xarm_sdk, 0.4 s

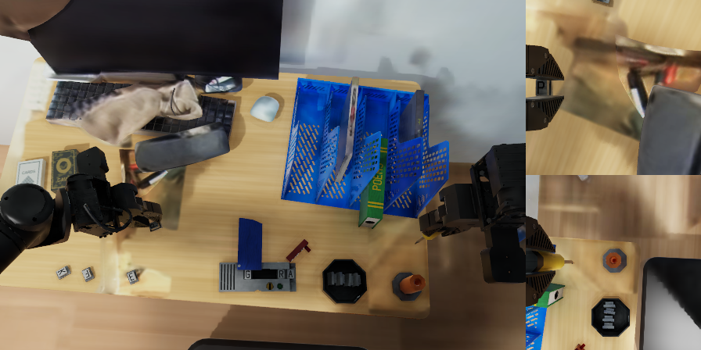R 363 -244 239, 0 0 -100, -7 100 0, 22. L 391 327 62, 7 -21 -98, 37 -90 22, 19. Camera 148 61 1071, 34 2 -94, 6 -100 0
right.set_servo_cartesian([363.3, -243.7, 239.1, -179.9, 0.0, -176.1])
right.set_gripper_position(174)
left.set_servo_cartesian([390.6, 326.6, 61.6, 167.3, 0.8, 22.0])
left.set_gripper_position(152)

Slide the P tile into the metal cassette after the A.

right.set_servo_cartesian([363.3, -243.7, 239.0, -179.9, 0.0, -176.1])
right.set_gripper_position(0)
left.set_servo_cartesian([384.3, 112.7, 88.6, 159.7, -6.9, -17.1])
left.set_gripper_position(0)
